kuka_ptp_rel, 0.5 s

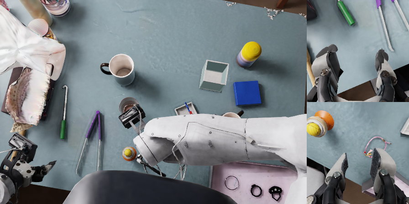R joints 11 -79 -31 -108 23 46 45, 283 2 108, 8 5 -100, 72 -70 2, 40. L joints 57 10 13 -128 22 16 19, 182 338 83, 57 -28 -77, -35 -94 8, 61. Camera 189 -6 1039, 23 4 -97, 17 -99 0

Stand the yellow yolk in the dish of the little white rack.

R: PTP_REL {A1 -2.00, A2 -17.24, A3 1.33, A4 17.13, A5 4.12, A6 -3.51, A7 12.09}
R: GRIP(40.0)
L: PTP_REL {A1 7.13, A2 6.55, A3 -10.85, A4 1.91, A5 -10.05, A6 -5.03, A7 -8.08}
L: GRIP(62.1)
